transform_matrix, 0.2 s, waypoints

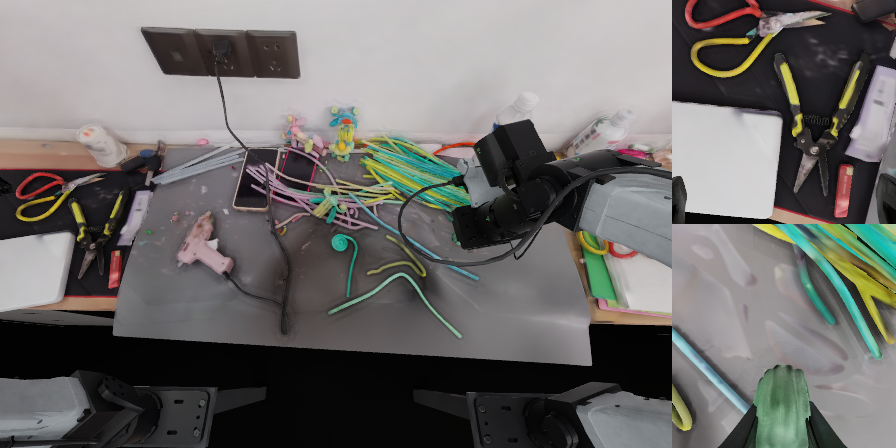R 291 -222 71, 23 4 -97, 20 -98 1, 20. L 292 564 185, 39 12 -91, 30 -95 0, 94. Camera 59 4 557, 46 1 -89, 2 -100 -1
right matrix: 0.951 0.202 0.233 0.291 0.199 -0.979 0.039 -0.222 0.236 0.009 -0.972 0.071; gripper: 0.020
left matrix: 0.869 0.304 0.390 0.292 0.279 -0.953 0.122 0.564 0.409 0.003 -0.913 0.185; gripper: 0.094

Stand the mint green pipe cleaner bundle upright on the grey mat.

right matrix: 0.951 0.195 0.240 0.293 0.191 -0.981 0.041 -0.221 0.243 0.006 -0.970 0.072; gripper: 0.016
left matrix: 0.849 0.314 0.426 0.294 0.286 -0.949 0.131 0.566 0.445 0.011 -0.895 0.197; gripper: 0.095
